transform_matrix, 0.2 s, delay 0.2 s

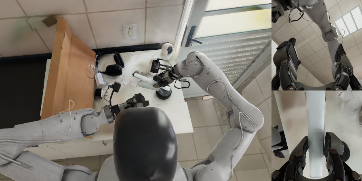R 484 -104 199, -1 69 -72, 94 -23 -24, 32. L 316 -34 361, 30 -95 7, -55 -12 83, 75. Camera 3 6 1107, 44 0 -90, -4 -100 -2
right matrix: 0.332 0.943 -0.009 0.484 0.682 -0.233 0.694 -0.104 0.652 -0.236 -0.720 0.199; gripper: 0.032
left matrix: 0.780 -0.547 0.304 0.316 0.289 -0.116 -0.950 -0.034 0.555 0.829 0.068 0.361; gripper: 0.075

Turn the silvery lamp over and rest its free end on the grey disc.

right matrix: 0.246 0.968 0.048 0.508 0.782 -0.227 0.581 -0.087 0.573 -0.105 -0.813 0.163; gripper: 0.000
left matrix: 0.780 -0.547 0.304 0.316 0.288 -0.117 -0.950 -0.034 0.556 0.829 0.067 0.361
